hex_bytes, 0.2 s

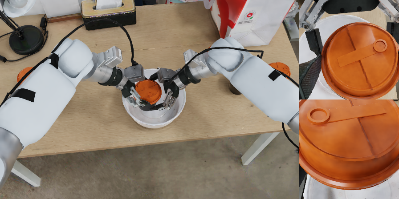R -8 849 436, -76 64 -11, -14 0 99, 97. L -3 810 433, 64 76 9, 14 0 -99, 86. Camera 1004, 0 89 45, 100 0 0

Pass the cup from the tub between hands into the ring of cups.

8008008007F480080300080A8098068008008008AA
